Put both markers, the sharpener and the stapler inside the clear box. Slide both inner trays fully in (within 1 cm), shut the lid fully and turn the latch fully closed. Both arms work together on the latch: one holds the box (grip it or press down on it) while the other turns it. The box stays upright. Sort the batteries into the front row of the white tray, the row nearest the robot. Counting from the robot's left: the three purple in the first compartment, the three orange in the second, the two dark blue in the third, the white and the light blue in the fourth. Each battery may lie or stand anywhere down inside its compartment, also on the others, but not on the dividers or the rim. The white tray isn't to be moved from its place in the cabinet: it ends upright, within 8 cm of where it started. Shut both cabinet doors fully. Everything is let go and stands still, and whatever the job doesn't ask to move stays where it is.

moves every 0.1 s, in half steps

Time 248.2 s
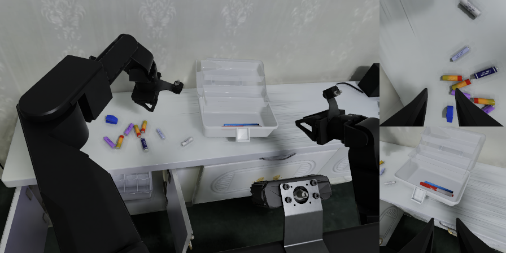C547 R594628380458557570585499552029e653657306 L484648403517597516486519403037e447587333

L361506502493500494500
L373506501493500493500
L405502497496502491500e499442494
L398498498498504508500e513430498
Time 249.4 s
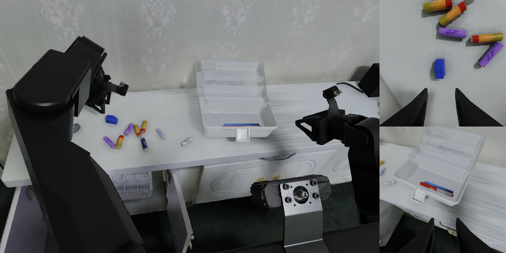C547 R594628380458557570585499552029e653657306 L450656404519598511481514403037e448581333

L502504500
hold
L502504498
L502504498
L502504498
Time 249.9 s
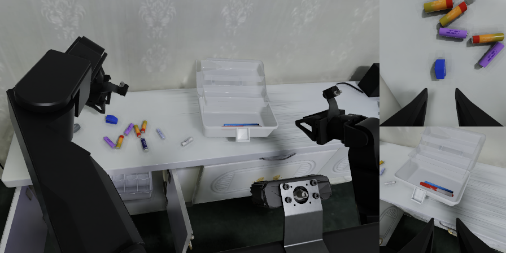C547 R594628380458557570585499552029e653657306 L450656404520597511481514403037e448582333

hold
hold
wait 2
L504520503500494500500
L509540504500488500500
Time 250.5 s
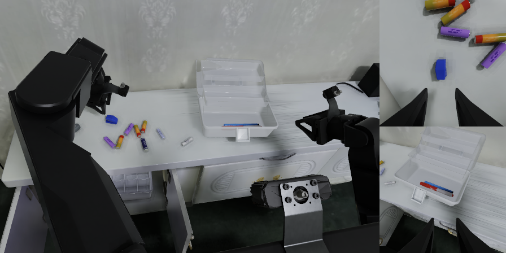C547 R594628380458557570585499552029e653657306 L451659405518598512484515402037e448583333

L514546503498488498500
L514536503498492498500
L507514506
L503504505
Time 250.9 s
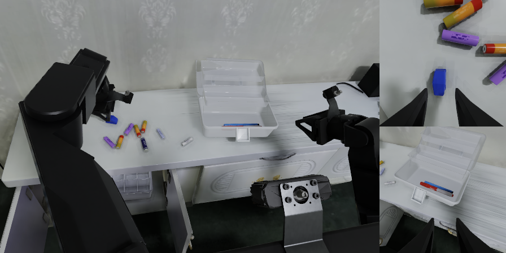C547 R594628380458557570585499552029e653657306 L453665405518598512489514402037e449589334

L504512503
L504524503
L508532502
L505530503
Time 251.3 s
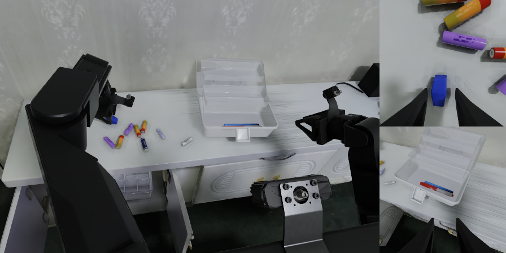C547 R594628380458557570585499552029e653657306 L454670406519597512489514402037e451591335

L504514503
L496504501
L492498498
L494498499
